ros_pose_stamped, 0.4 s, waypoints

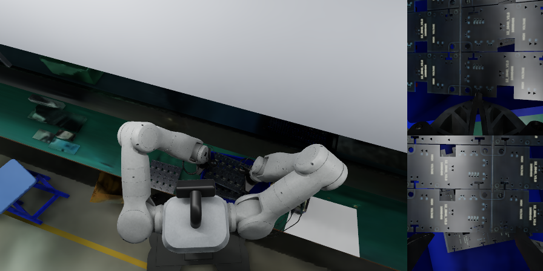R 227 -252 168, 8 18 -98, 89 -45 -1, 82. L 321 -67 166, 9 -26 -96, -89 42 -20, 5. Camera -125 -15 1321, 48 -2 -88, -3 -100 1
right_pose: {position: {x: 0.2266, y: -0.2525, z: 0.1675}, orientation: {x: -0.847, y: -0.523, z: -0.083, w: 0.055}}
right_gripper: {position: 0.0822}
left_pose: {position: {x: 0.3209, y: -0.0673, z: 0.1664}, orientation: {x: 0.522, y: -0.842, z: 0.135, w: 0.029}}
left_gripper: {position: 0.0046}

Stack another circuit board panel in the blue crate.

right_pose: {position: {x: 0.2232, y: -0.2582, z: 0.1512}, orientation: {x: -0.838, y: -0.534, z: -0.094, w: 0.063}}
left_pose: {position: {x: 0.3012, y: -0.0923, z: 0.1505}, orientation: {x: 0.523, y: -0.840, z: 0.142, w: 0.041}}
left_gripper: {position: 0.0034}
